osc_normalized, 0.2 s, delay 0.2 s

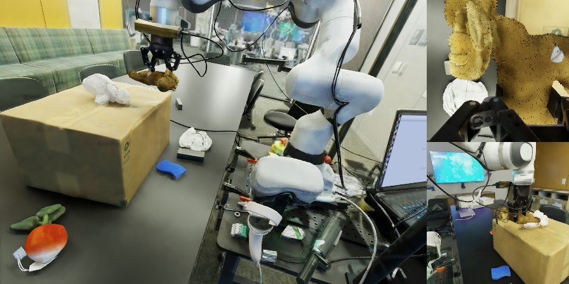R 554 -33 369, 1 2 -100, 98 20 1, 50. Camera 179 664 566, 17 -86 -49, -95 -28 15

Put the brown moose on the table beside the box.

[-0.137, 0.100, -0.042, -0.002, -0.005, 0.035, 0.78]
